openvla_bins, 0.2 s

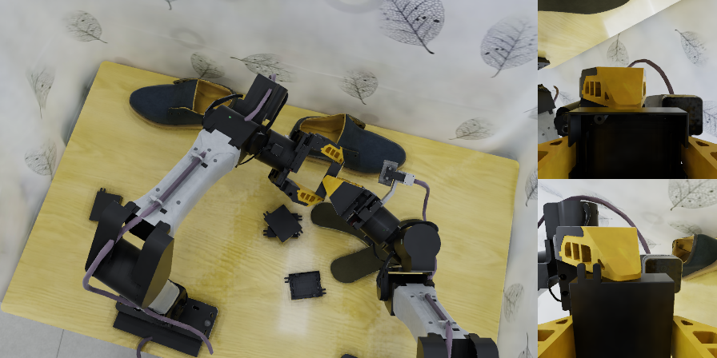R 110 5 871, -73 -67 13, 20 -2 98, 52. L 102 -1 872, 85 44 28, 48 -87 -12, 64. Camera 1051, 0 -29 -96

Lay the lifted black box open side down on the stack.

128 128 128 128 128 128 32 128 128 128 128 128 128 255
